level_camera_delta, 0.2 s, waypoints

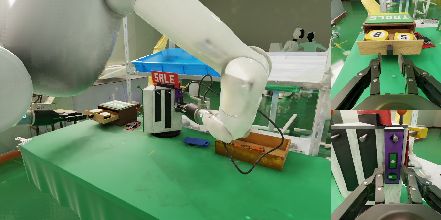R 62 266 997, -31 7 95, 95 -1 31, 28. L -408 339 1045, 57 24 79, 81 1 -58, 33. Camera 422, 0 28 96, 100 0 0

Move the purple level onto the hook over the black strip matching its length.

R501501501500501500488 L500500500500500500501
